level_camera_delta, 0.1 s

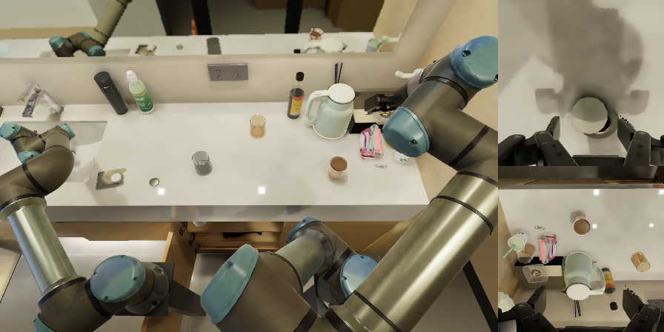R 339 568 486, 0 89 46, -100 -1 3, 87. L -964 1207 777, 9 97 24, -98 4 19, 69. Camera 1078, -2 87 50, 100 2 0

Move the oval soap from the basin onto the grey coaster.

R500500500 L500505501500500500501
